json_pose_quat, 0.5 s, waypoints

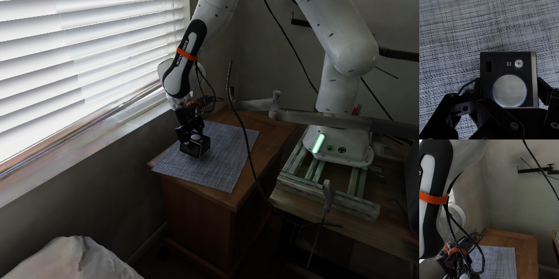R 453 121 62, -38 3 -92, 5 100 1, 76. Camera -48 865 685, 42 -71 -56, -86 -51 0
{"arm": {"position": [0.453, 0.121, 0.062], "rotation": [0.195, -0.022, -0.981, -0.010], "gripper": 0.076}}

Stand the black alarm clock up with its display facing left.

{"arm": {"position": [0.451, 0.126, 0.045], "rotation": [0.217, -0.035, -0.976, -0.009], "gripper": 0.037}}
